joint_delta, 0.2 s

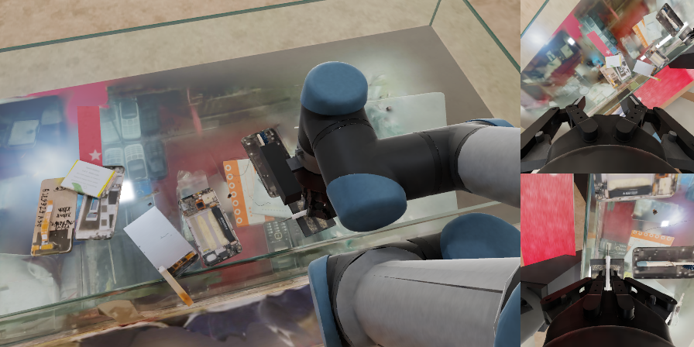R joints -181 -111 159 -138 -90 -100, 210 -170 29, 0 0 -100, 99 15 0, 7. L joints -204 -117 116 -88 -90 18, 329 299 309, -1 1 -100, -67 -74 0, 85. Camera -125 1 701, 53 -13 -84, -24 -97 0

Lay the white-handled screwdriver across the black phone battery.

R500500500500500500495
